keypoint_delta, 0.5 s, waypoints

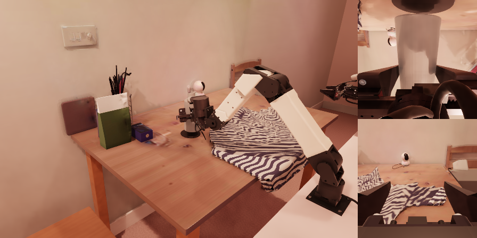R 709 332 1172, -71 5 70, 71 2 71, 88. L 59 406 1062, -21 16 96, -97 5 -22, 68. Camera 516, 0 39 92, 100 0 0

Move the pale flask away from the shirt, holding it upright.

L499490501538488510458494492
